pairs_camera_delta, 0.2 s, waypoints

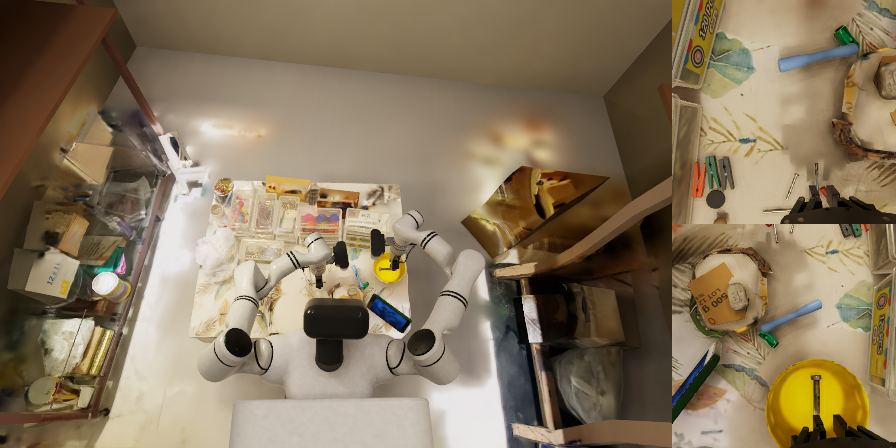R 209 143 1373, -2 46 89, 0 -89 46, 17. L -65 211 1387, -3 46 89, 13 88 -45, 14. Camera 1365, 2 -46 -89

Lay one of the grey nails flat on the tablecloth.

R: position x=+0 y=-6 z=-13 rotation rx=+0.1 ry=-0.5 rz=+0.2 grip=+1 | L: position x=+0 y=-1 z=+0 rotation rx=+0.0 ry=-0.1 rz=-0.1 grip=-1
